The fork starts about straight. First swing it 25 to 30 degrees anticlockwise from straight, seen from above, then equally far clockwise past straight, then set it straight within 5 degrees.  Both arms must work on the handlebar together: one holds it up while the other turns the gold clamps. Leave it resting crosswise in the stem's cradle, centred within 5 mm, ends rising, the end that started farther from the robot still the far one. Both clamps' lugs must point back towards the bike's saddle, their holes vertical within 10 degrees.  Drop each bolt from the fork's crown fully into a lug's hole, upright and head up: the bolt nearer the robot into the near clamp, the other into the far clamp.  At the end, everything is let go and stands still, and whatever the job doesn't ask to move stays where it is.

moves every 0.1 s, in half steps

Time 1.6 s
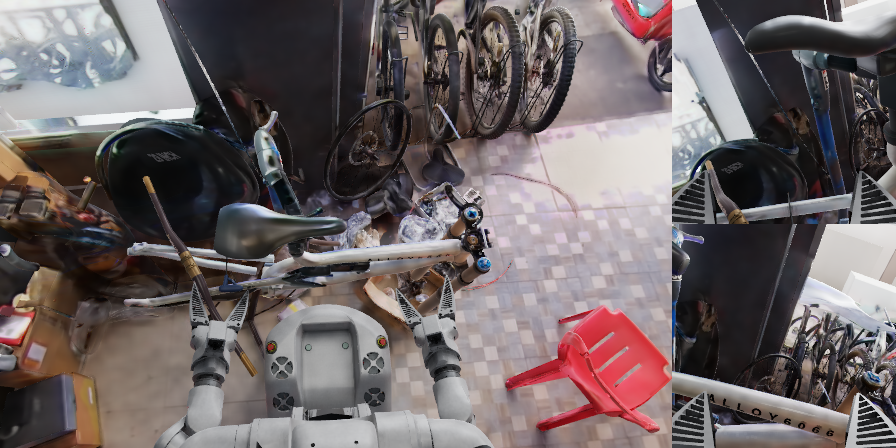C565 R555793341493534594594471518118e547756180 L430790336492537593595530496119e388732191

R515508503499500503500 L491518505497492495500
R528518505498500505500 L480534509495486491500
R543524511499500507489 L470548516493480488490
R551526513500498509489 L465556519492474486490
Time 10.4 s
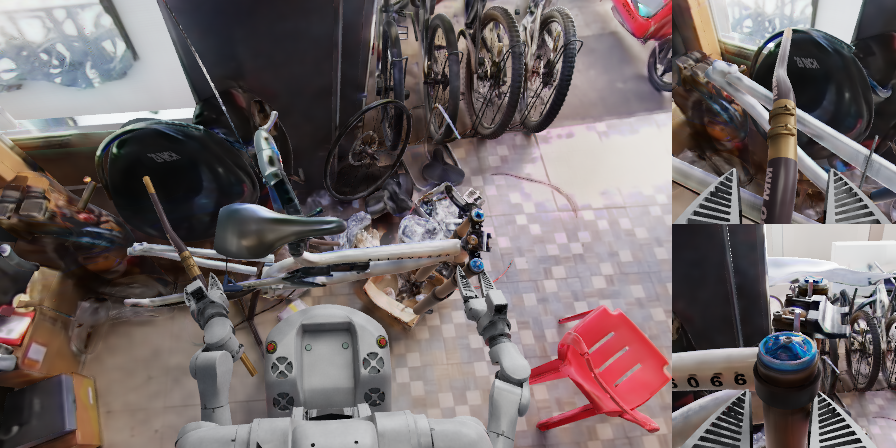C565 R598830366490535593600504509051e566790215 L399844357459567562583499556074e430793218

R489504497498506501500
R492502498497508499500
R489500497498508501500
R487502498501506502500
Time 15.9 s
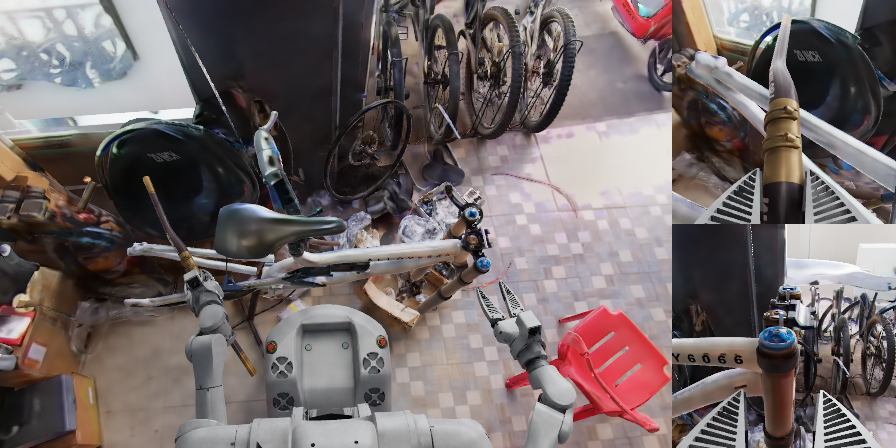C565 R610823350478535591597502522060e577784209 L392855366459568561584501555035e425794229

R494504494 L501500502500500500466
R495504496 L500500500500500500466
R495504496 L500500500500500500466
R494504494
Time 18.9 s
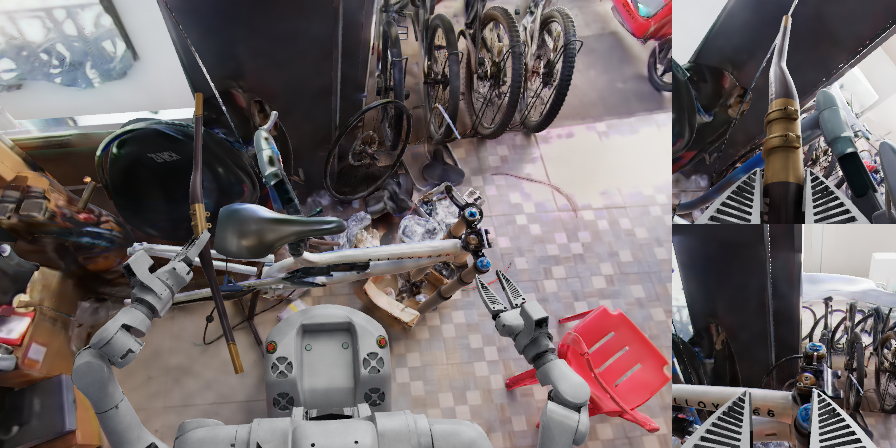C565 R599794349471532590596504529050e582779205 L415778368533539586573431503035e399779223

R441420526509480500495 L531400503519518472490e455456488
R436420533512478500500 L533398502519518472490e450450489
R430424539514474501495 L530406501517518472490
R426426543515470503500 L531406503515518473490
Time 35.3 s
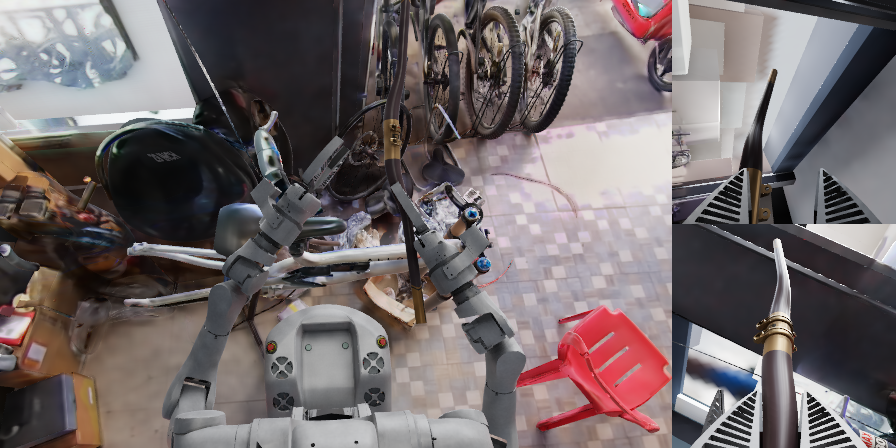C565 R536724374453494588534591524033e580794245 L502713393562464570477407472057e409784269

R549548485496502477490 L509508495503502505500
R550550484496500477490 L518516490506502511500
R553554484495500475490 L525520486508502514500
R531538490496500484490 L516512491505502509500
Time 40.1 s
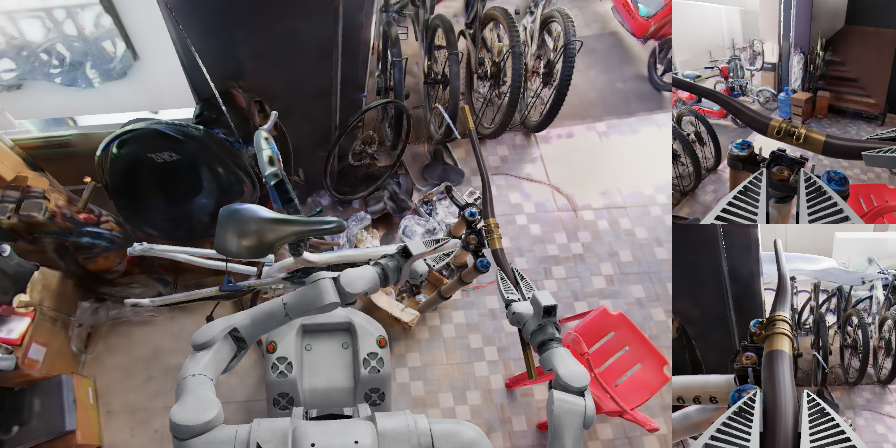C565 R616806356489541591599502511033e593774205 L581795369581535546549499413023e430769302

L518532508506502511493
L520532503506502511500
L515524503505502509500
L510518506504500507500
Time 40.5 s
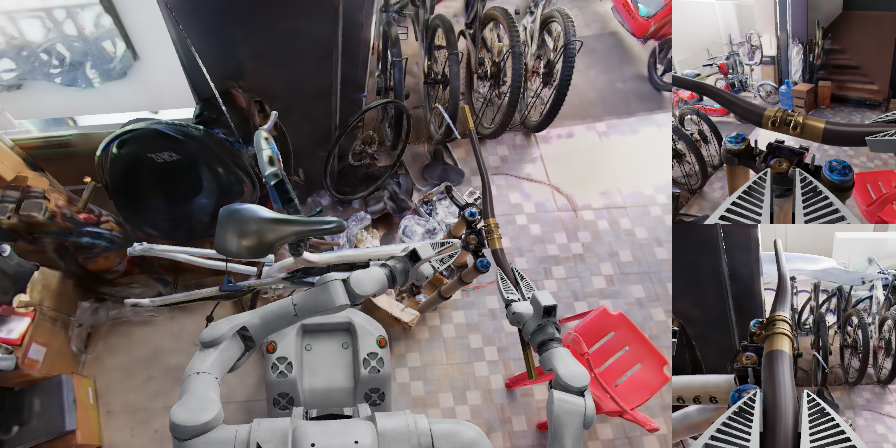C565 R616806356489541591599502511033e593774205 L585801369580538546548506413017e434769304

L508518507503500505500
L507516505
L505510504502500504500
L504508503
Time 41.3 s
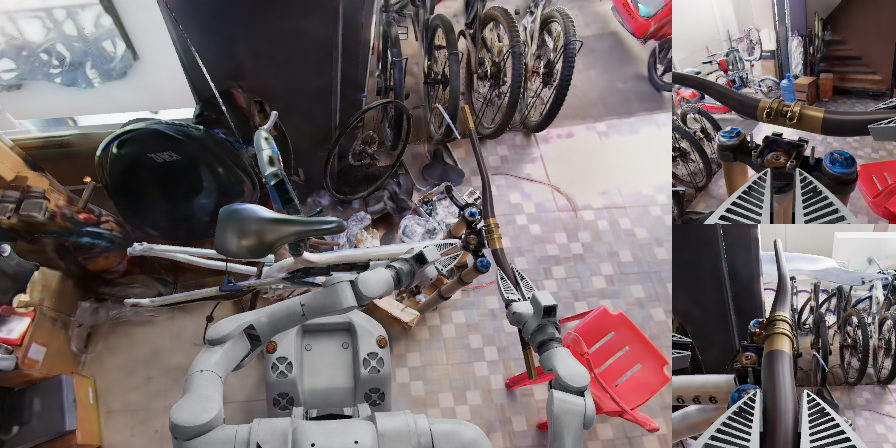C565 R616806356489541591599502511033e593774205 L588805370578540547547510413017e438768305

L497504504
L497500506
L496500505
L497502504
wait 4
R500510500
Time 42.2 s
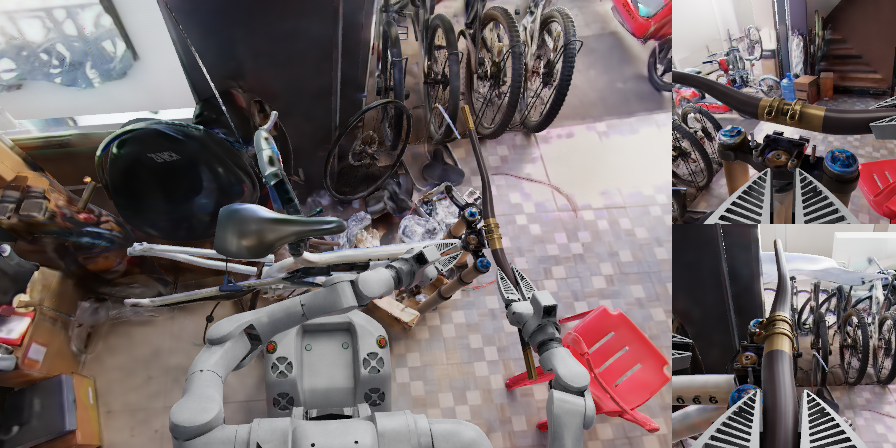C565 R616806356489541591599502511033e593774205 L588805370578541547548510413017e438768305

R500516500501500497490
R501512502
R501508502
R503510501
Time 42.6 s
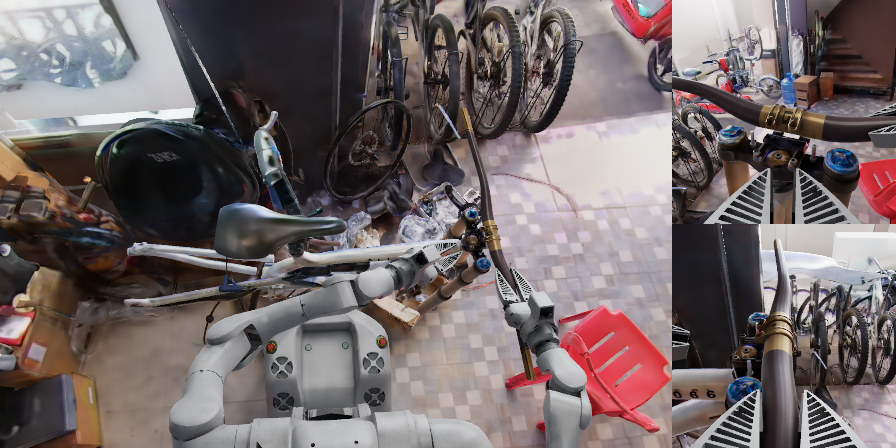C565 R616809356489541591599501511033e592774205 L588805370578541547548510413017e438768305

R501508502501500497490
R501506502
R499506503
R500508500
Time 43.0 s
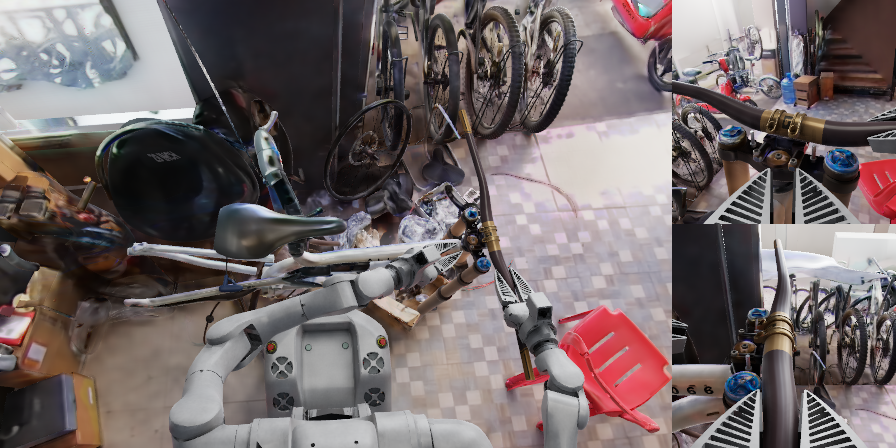C565 R616811357490541591599500512033e592774205 L588805370578541547548510413017e438768305

R500504500
hold
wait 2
R499498503
hold
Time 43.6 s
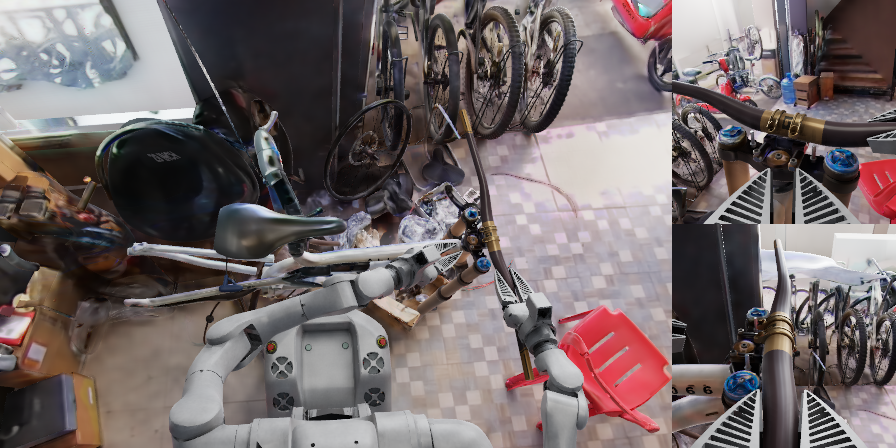C565 R616811357490540591599500511033e591775205 L588805370578541547548510413017e438768305

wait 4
R497500499
R497502499
hold
hold
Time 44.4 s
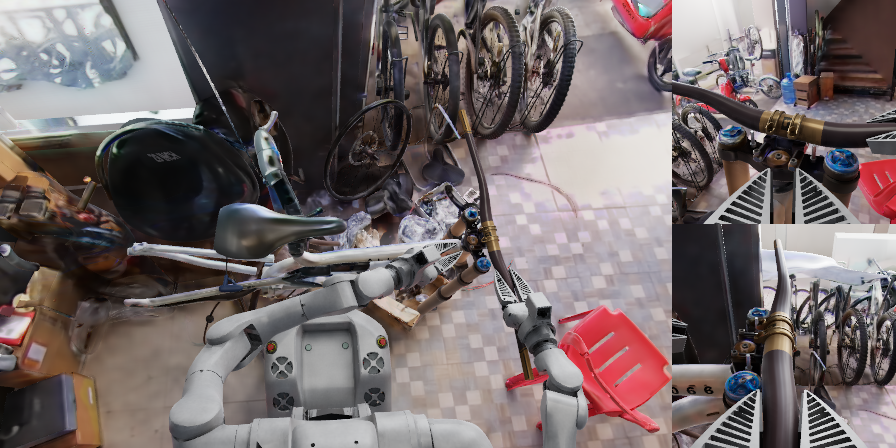C565 R616811357490541591599500511033e591775205 L588805370578541547548510413017e438768305

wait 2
R499500498500500500514
R499498498500500500514
R500498500500500500513
R502502499500500500505
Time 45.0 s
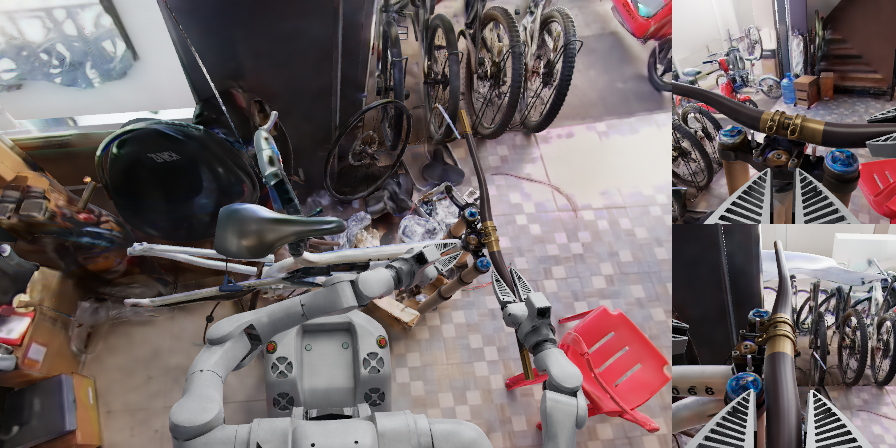C565 R616811357490540591599500512044e591775205 L588805370578541547548510413017e438768305

hold
hold
hold
R500490496
R501478493
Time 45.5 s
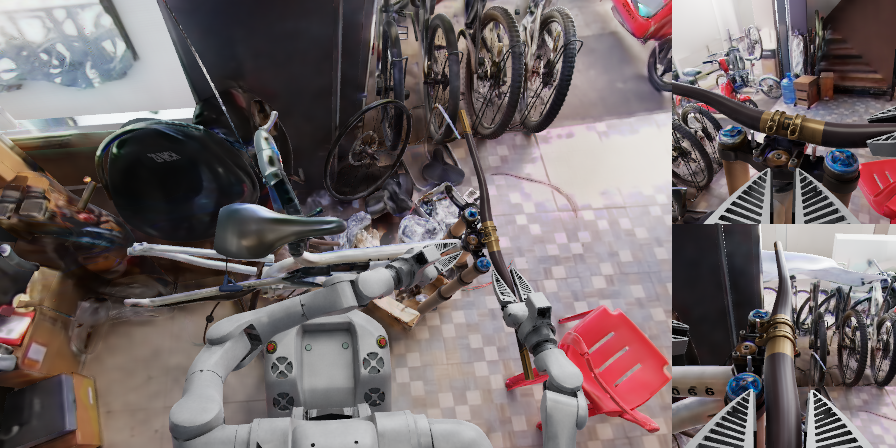C565 R616810357490540591599500512044e591774204 L588805370578541547548510413017e438768305

R504462491
R502456487
R499454487
R499454487
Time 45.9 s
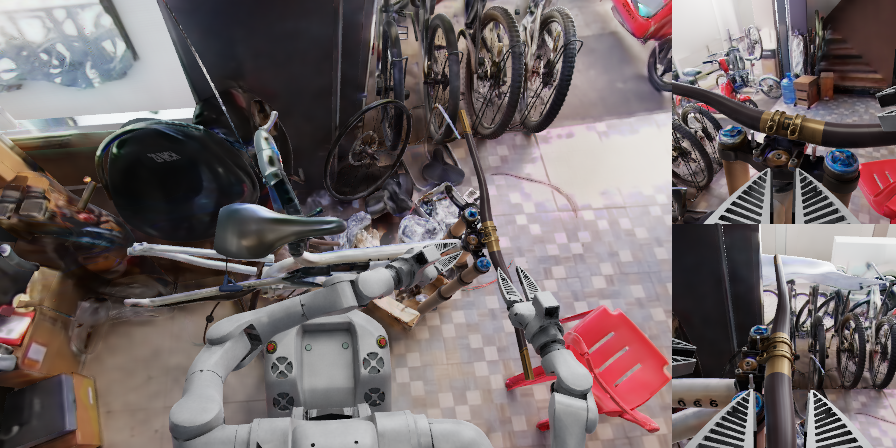C565 R616801355490540591599500511044e593772203 L588805370578541547548510413017e438768305

R500474491
R500494496
hold
hold
L515498499
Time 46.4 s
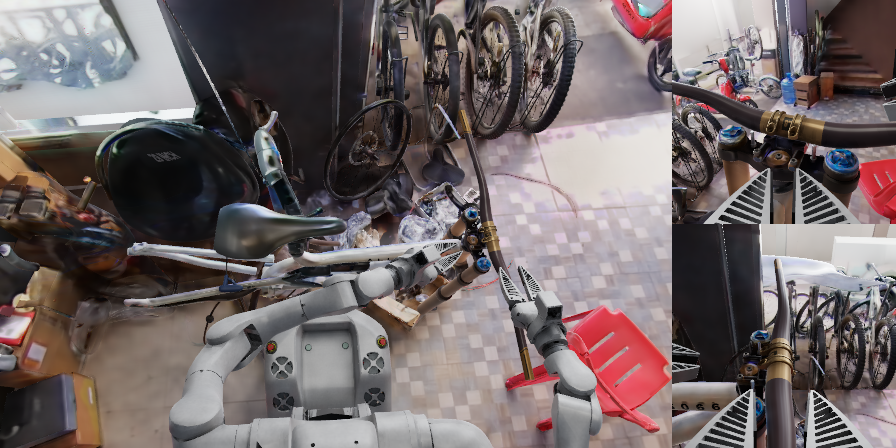C565 R616799354490540591599500512044e593771202 L588805370578541547548510413017e438768305

L530498497
L552498492498502501500
L560498490
L543496490
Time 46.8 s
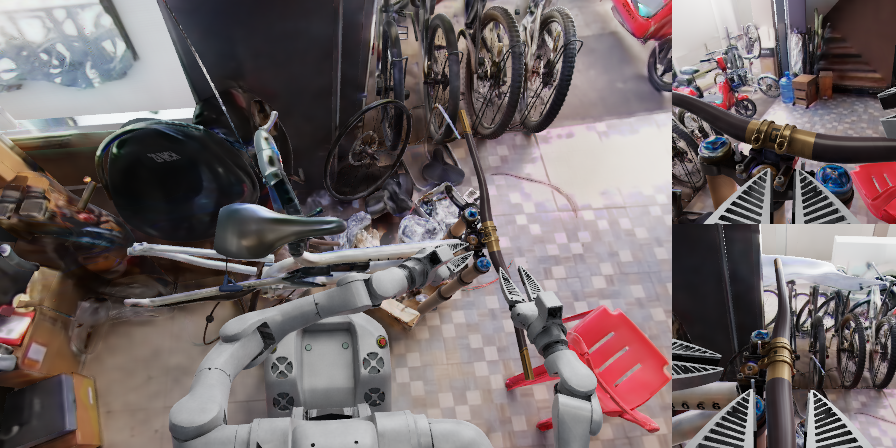C565 R616799354489540591599500512044e593771202 L596805370578541547547510412017e447767306

L537500493499500503500
L538502498
L536502494
L529504498
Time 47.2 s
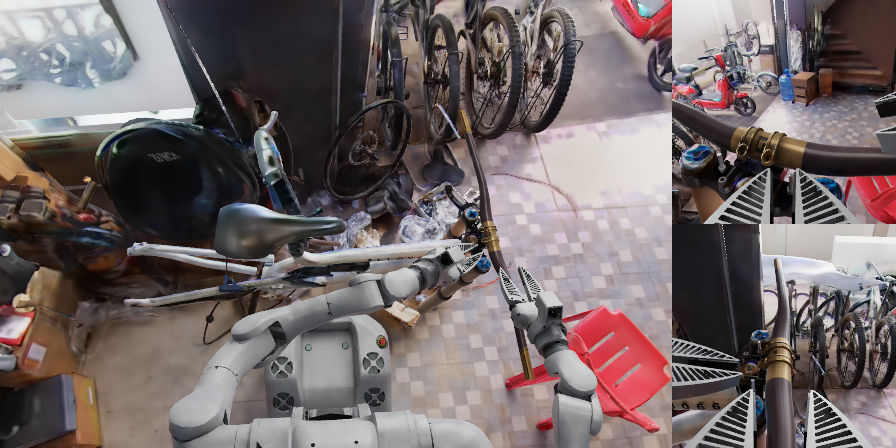C565 R616799354490540591599500512044e593771202 L602806370577543547548510413017e453765306

L525504500
L522504499
L517502498
L513502499
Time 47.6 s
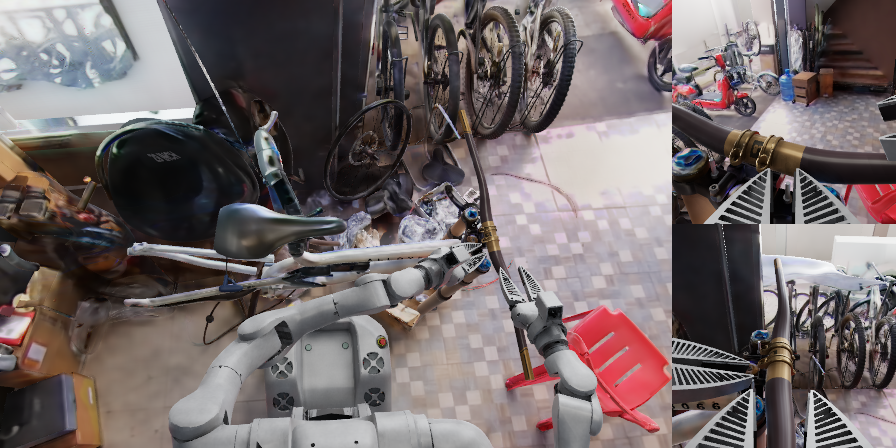C565 R616799354490540591599500512044e593771202 L606807370577543547548510413017e457764306

L512504500
L512504500
L512504500
L511504499
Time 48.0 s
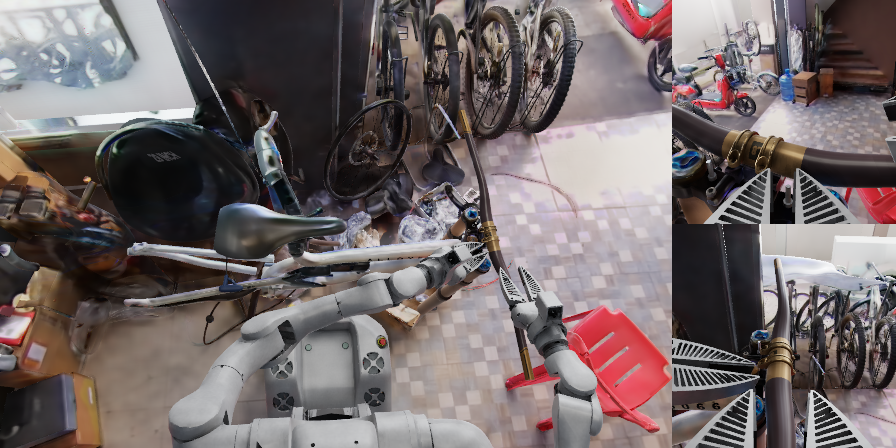C565 R616799354490540591599500512044e593771202 L607808371577543547548510413017e458764306

L511504499
L508502498
L505500497
L504498495
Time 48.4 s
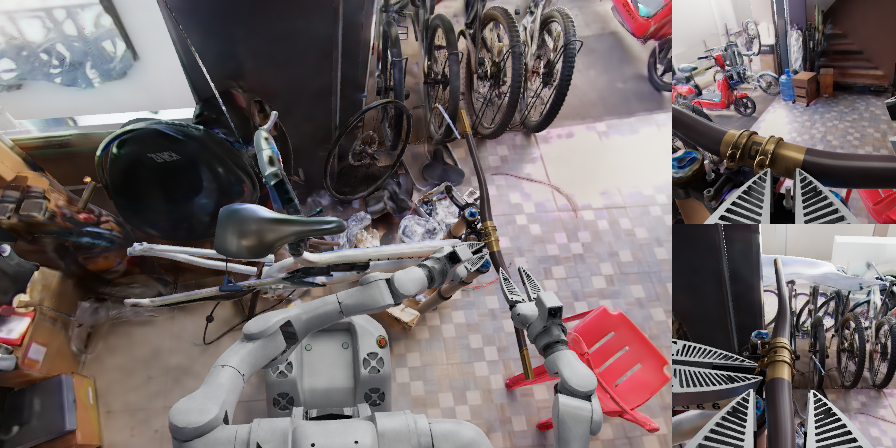C565 R616799354490540591599500512044e593771202 L608809372577543547548510413017e459763306

L504498495
L503498496
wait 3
L503500496500500500495
L503500496500500500495
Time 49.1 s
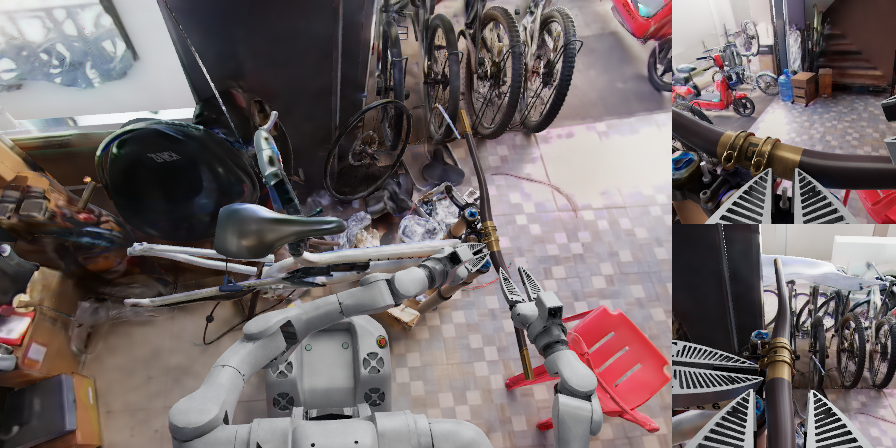C565 R616799354490540591599500512044e593771202 L608808371577543547547510413014e460763306

L503500496500500500494
hold
hold
hold
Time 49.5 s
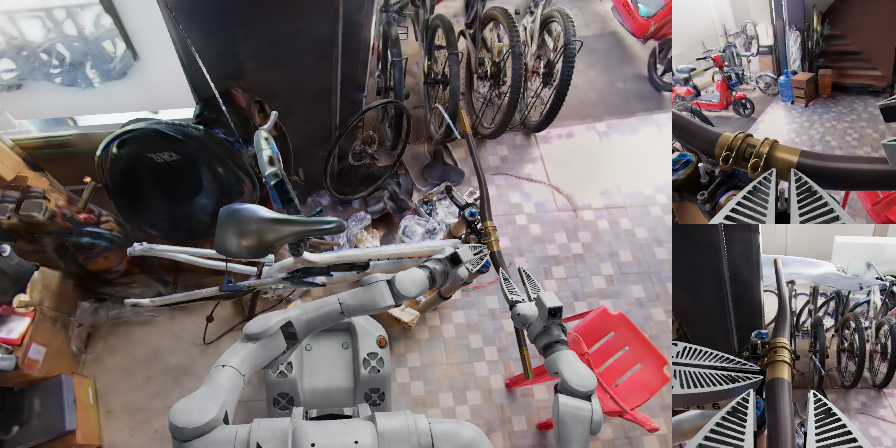C565 R616799354490540591599500512044e593771202 L609808371577542547547510413009e460763306

hold
hold
L500500500500500500491
L500500500500500500491
hold
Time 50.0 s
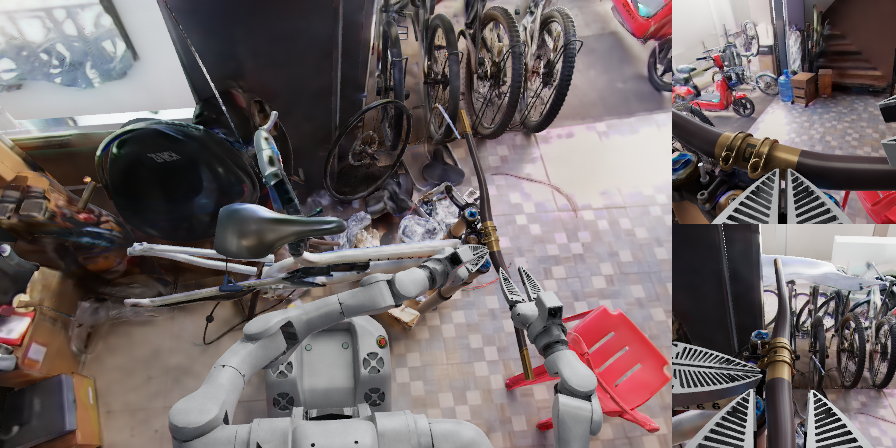C565 R616799354490540591599500512044e593771202 L609808371577542547547510413003e460763306

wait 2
L497490499499500498497
L496480497496500497497
L491474500489496492497
L489472501484492488497
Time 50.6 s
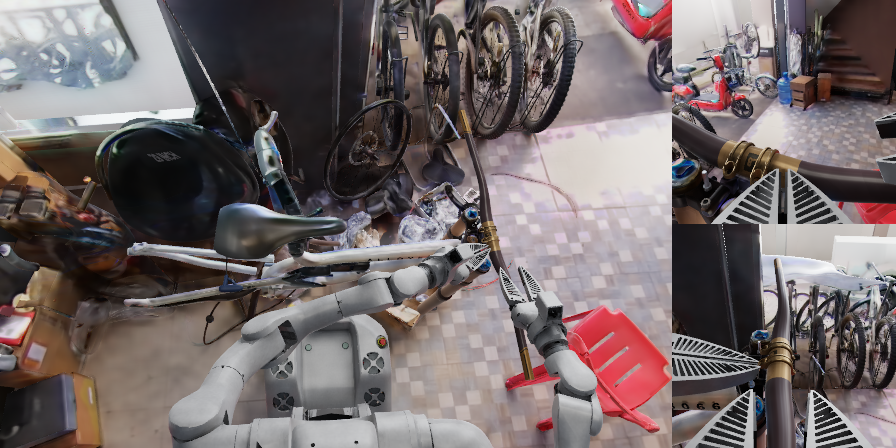C565 R616799354490540591599500512044e593771202 L608804371578541547549505413003e458764306

R493492499500504509500 L488476502478490485497
R488486500501506518500 L486480503473490480497
R487478501503510526495 L485484506470490478497
R484472500504512532495 L485486506470488478497
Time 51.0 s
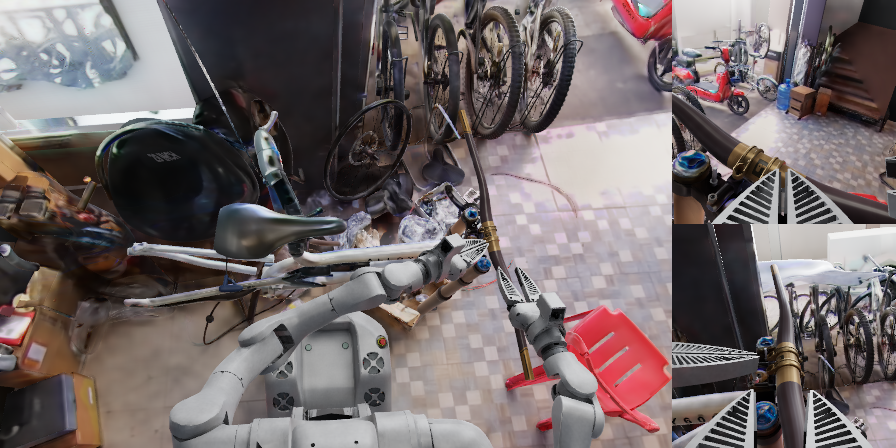C565 R614796353488538592599515507041e591773203 L605799372580539545555483418003e456769303

R481470499503512535492 L485482506470488478497
R481472499502512533500 L488482502470488478497
R482472501502512533493 L489482504471490477497
R482470501503512535495 L489482501470490475497
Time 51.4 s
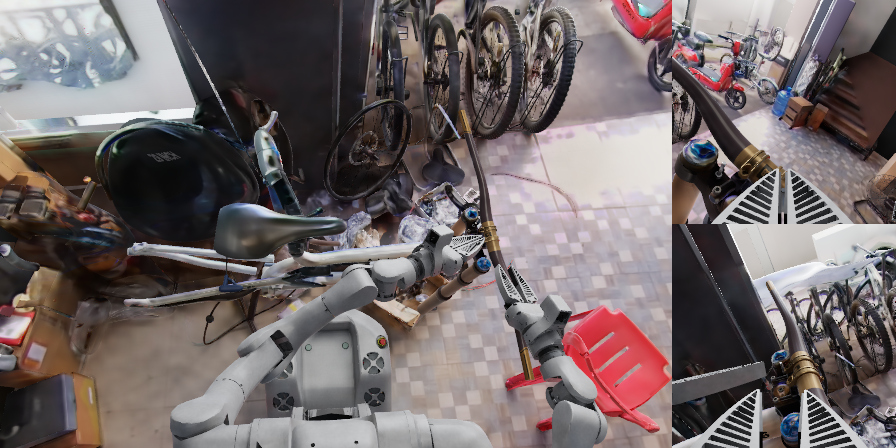C565 R610790352486534593592539499032e587777205 L602795375582535544556459428003e454774299

R482472501503512535493 L489480504470488475497
R482474501503512535500 L491478505469488476497
R486478503502512533494 L493482504469488476497e499516482
R489482506502512533500 L494486501471490477497e499516482
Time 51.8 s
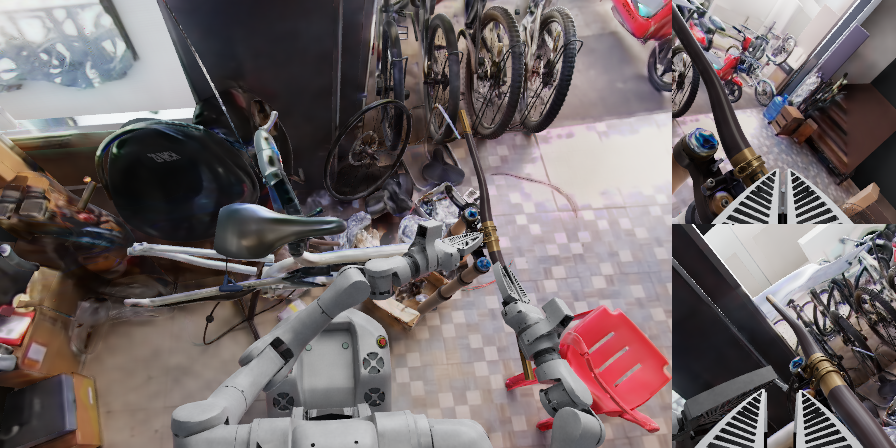C565 R606784352486529595579561493024e582782208 L599791376584531544553437444003e454778294

R493488508503512535500 L493490504471488477497
R498494508501514536500 L497492504471488477497
R498500513501514536500 L504494498470488475497
R495504516501512536500 L500496500469488476497
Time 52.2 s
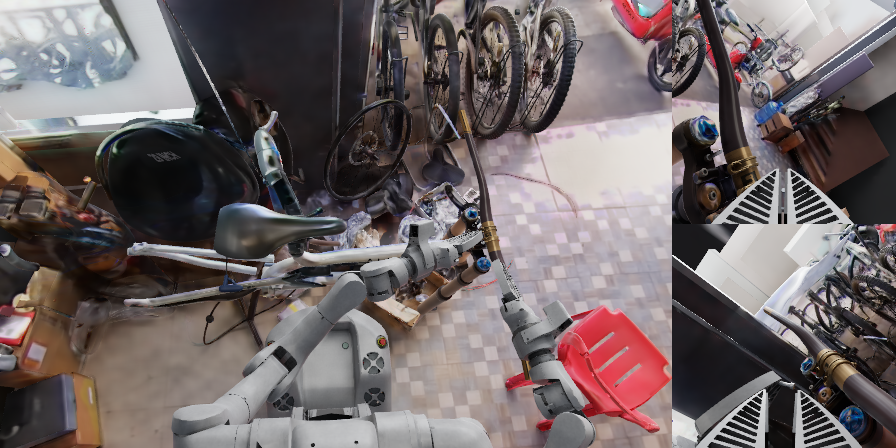C565 R605783354487525596561579488023e576785211 L598790377585527546546420462003e456782288

R502504520503512535500 L500498500469488476497e506514478
R502504520503512535500 L502498499470488475497e504512482
R502504520502512538500 L499502503471486477497
R503506519501514536500 L496504502470486478497
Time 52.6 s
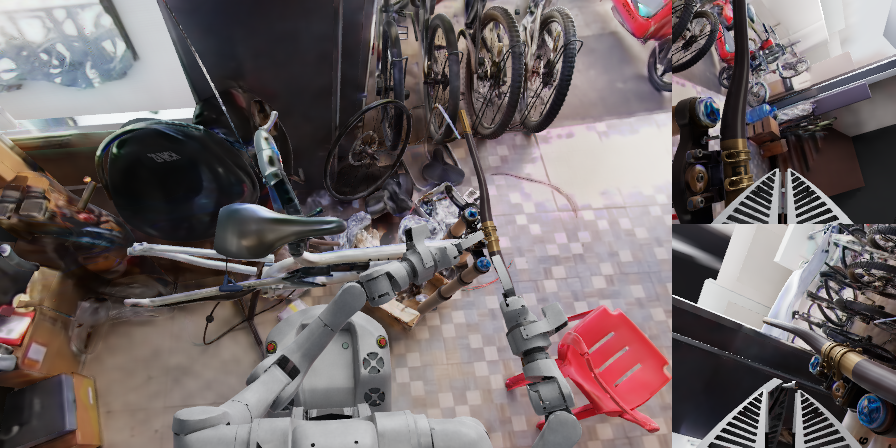C565 R606784357489521597538591485023e571788213 L598790377585523548535408482003e458784283

R503508519501514536500 L498498501469488476497
R502506520502512538500 L498498501469488476497e506508483
R503506521502512533500 L499498503469488476497e502506487
R502506524501512531500 L496502505471488480497
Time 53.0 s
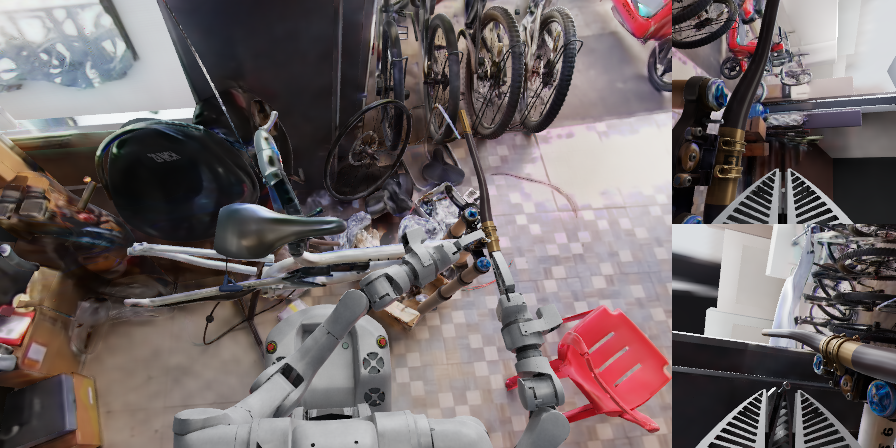C565 R607785360492517598514598484023e566790215 L598789377584519550520402504003e461786279

R500504530502510529500 L496502505470486478497
R501506531503510526500 L497498504471486477497
R500504521502506517500 L498500501481492486497e494502501
R499502519499502507500 L498502501492498493497e479496523
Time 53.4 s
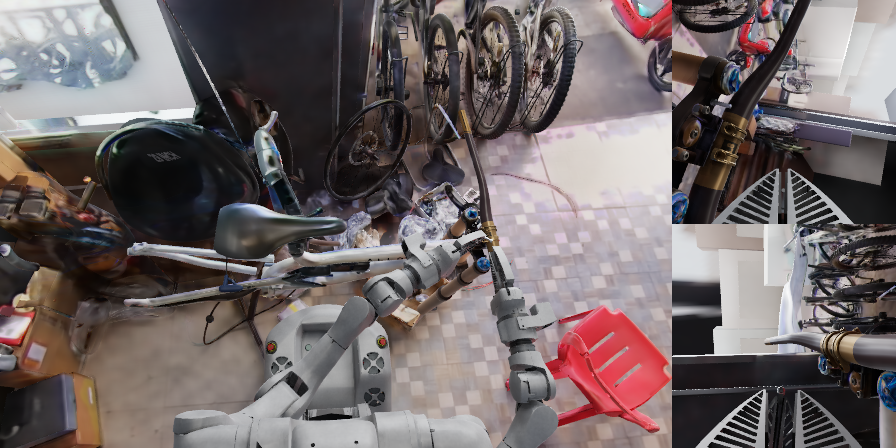C565 R607786364495515599499599485023e562791218 L598789376583517552508402520003e463788275

R497504520 L490504510
R496500523501500502500 L493500508
R497502520
R498502517 L499496503e485494522
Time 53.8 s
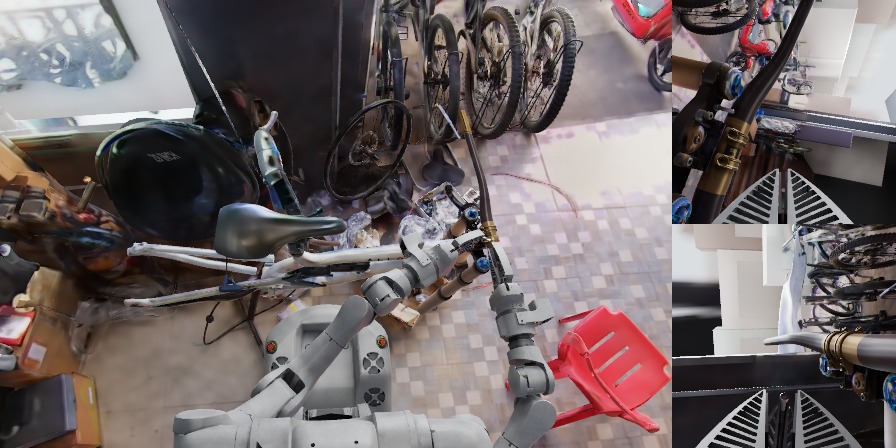C565 R607786367495515599498599485023e562792221 L598790376583517552507402521003e461787277

R497502515501502502500 L499498503e482492526
R499504514 L492500511
R499504514
R498504513
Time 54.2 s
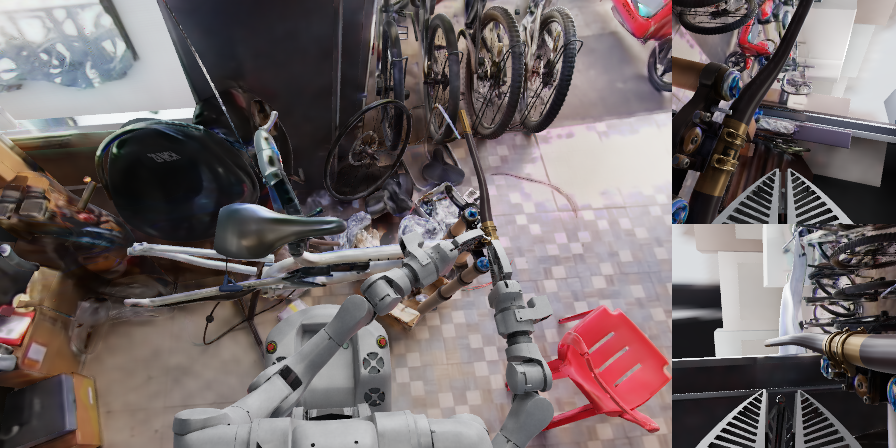C565 R607787368495515599497599485023e562793222 L597789377583517553507402520003e459786280

R499502510 Le488494516
R499500507 Le488494516
R498500505 L496500505
R498502505 L499500498
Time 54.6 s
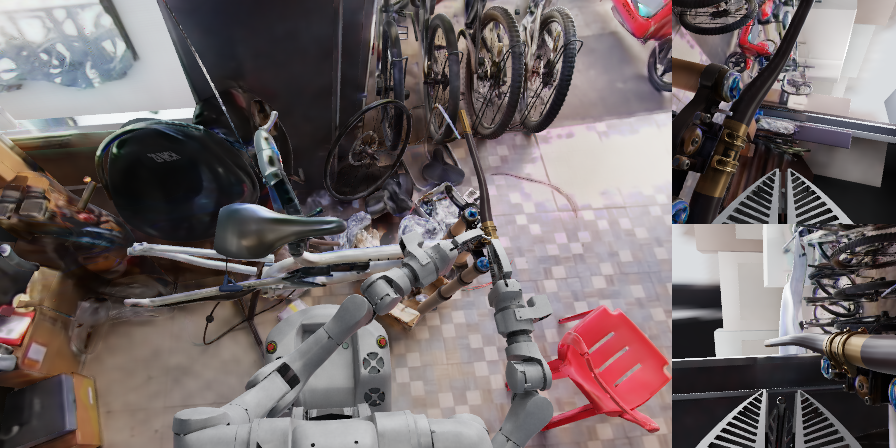C565 R607787369496515599497599485023e562793222 L597789378583517553507402520003e458786281

R498502505
hold
hold
hold
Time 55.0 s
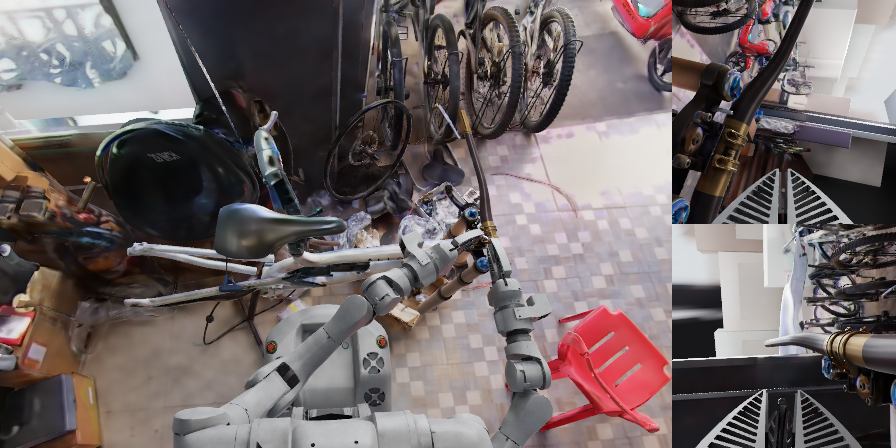C565 R607787369496515599497599485023e562793223 L597790377583517553507402520003e458786281

hold
R499502507
R500502512
R500500512
R500500512
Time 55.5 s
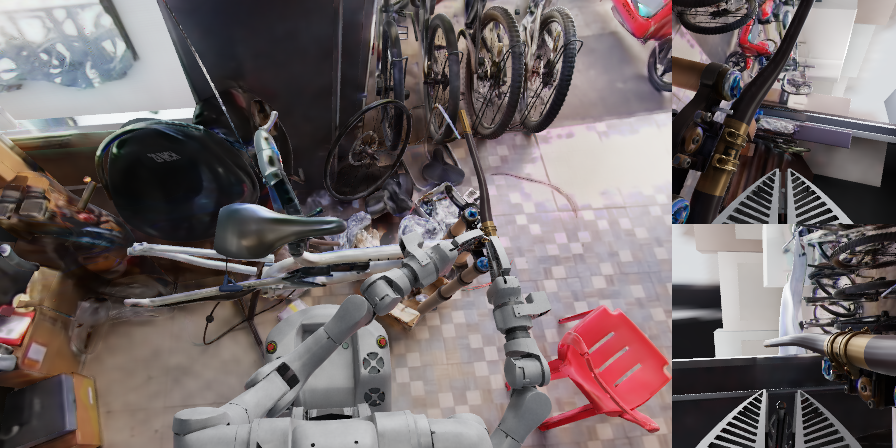C565 R607787371496515599497599485023e562793224 L597790377583517553507402520003e458786281

R500500512
R500500512
R500500509
R500500504498500501478
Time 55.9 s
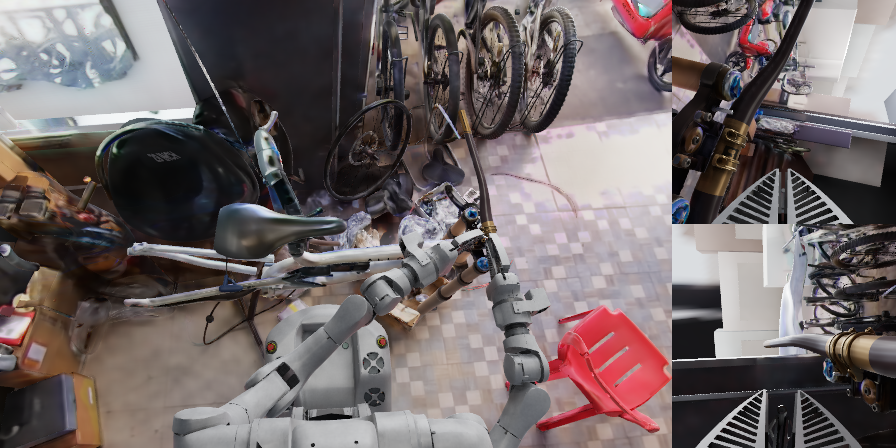C565 R606787373496515599497599485023e562794226 L597790377583517553507402520003e458786281

R500500500498500501478
R499498498501500502494
R499498498501500502494
R497498499501500502494
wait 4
L500500500500500500515
